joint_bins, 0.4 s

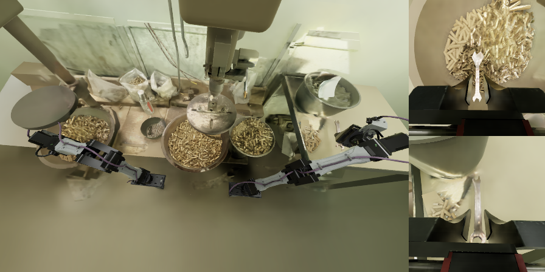R joints -69 113 138 -63 -45 -31, 267 -715 364, 86 -25 -45, -28 -96 1, 34. L joints 79 96 77 -27 12 -2, 121 743 168, 34 63 -70, 94 -31 17, 28. Camera -119 -14 939, 46 0 -89, 9 -99 5

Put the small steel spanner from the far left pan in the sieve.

128 128 128 128 128 128 0 128 128 128 128 128 128 0
